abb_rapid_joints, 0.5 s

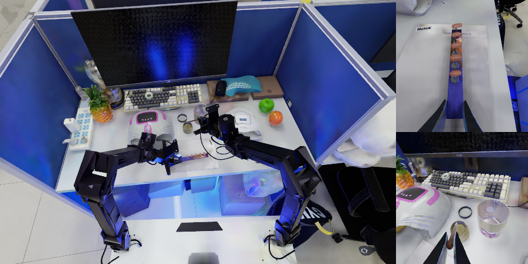R joints 32 104 64 24 -4 8, 459 -6 172, 77 56 -30, 54 -83 -17, 6. L joints -15 104 52 -7 45 54, 334 91 34, 15 -78 -61, -98 -18 -2, 18. Camera -103 26 886, 57 -2 -82, -3 -100 0
T_ROB_R: MoveAbsJ [32.2,104.0,63.8,24.3,-4.1,7.9], vmax, fine, tool0;
T_ROB_R: g_MoveTo 5.9;
T_ROB_L: MoveAbsJ [-15.3,104.1,51.6,-7.3,44.9,54.4], vmax, fine, tool0;
T_ROB_L: g_MoveTo 17.6;

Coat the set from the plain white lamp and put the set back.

T_ROB_R: g_MoveTo 0.0;
T_ROB_L: MoveAbsJ [-14.2,107.5,51.8,-6.4,46.7,56.6], vmax, fine, tool0;
T_ROB_L: g_MoveTo 0.0;
